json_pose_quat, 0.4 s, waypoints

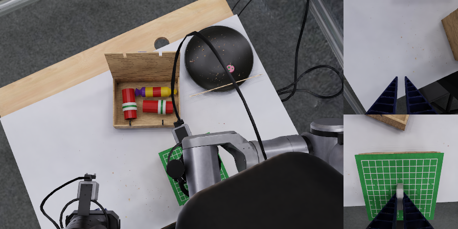R 171 -39 108, 8 -1 -100, -5 -100 0, 12. L 174 226 131, 26 -15 -95, -44 -90 2, 16. Camera 171 29 1129, 15 -7 -99, -43 -90 0
{"right": {"position": [0.171, -0.039, 0.108], "rotation": [0.002, 0.999, -0.026, 0.038], "gripper": 0.012}, "left": {"position": [0.174, 0.226, 0.131], "rotation": [0.046, 0.963, -0.221, 0.145], "gripper": 0.016}}

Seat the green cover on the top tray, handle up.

{"right": {"position": [0.171, -0.039, 0.100], "rotation": [0.000, 0.999, -0.023, 0.040], "gripper": 0.026}, "left": {"position": [0.174, 0.225, 0.131]}}
